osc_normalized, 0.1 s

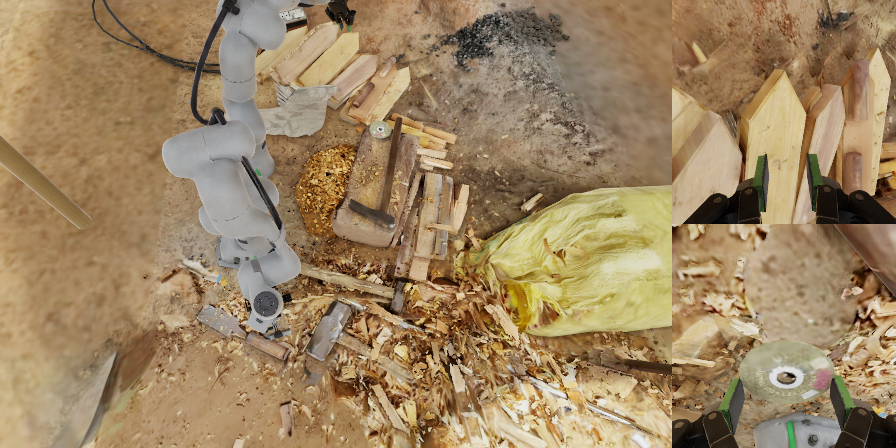R 63 -430 58, -8 28 -96, -96 -26 1, 79. L 405 674 282, 29 7 -95, 81 -56 21, 37. Camera 260 -875 1524, 3 45 -89, 100 -7 0

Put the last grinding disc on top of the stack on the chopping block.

[0.000, 0.000, 0.000, 0.000, 0.000, 0.000, -0.57, 0.000, 0.000, 0.000, 0.000, 0.000, 0.000, 0.17]
